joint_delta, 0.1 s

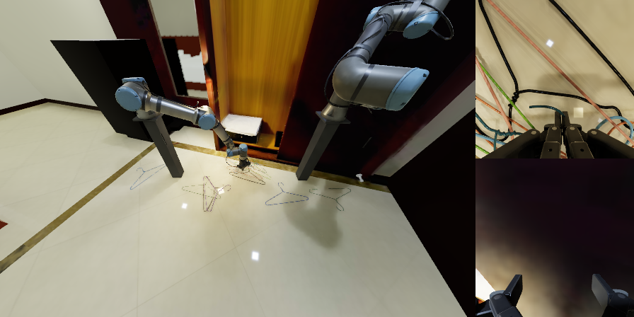R joints -130 -17 -136 -70 132 -26, 149 -709 1064, 86 14 -49, 12 -99 -8, 87. L joints -164 -206 -37 -27 91 81, 65 -35 27, 0 0 -100, -42 91 0, 4. Camera -891 -8 1075, 73 2 -68, 3 -100 0

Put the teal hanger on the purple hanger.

L483599323578500483496
